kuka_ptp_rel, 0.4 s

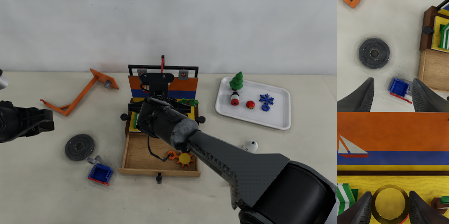R joints 45 128 -101 -44 43 72, 470 16 129, 68 0 -74, 0 -100 0, 39. L joints 1 75 -61 -12 54 -4, 318 274 236, 44 -15 -88, 13 -96 23, 42. Camera 91 -20 628, 58 2 -81, 4 -100 0

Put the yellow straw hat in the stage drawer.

R: PTP_REL {A1 4.02, A2 -1.71, A3 8.84, A4 -4.35, A5 -1.96, A6 9.90}
R: GRIP(34.3)
L: GRIP(43.4)
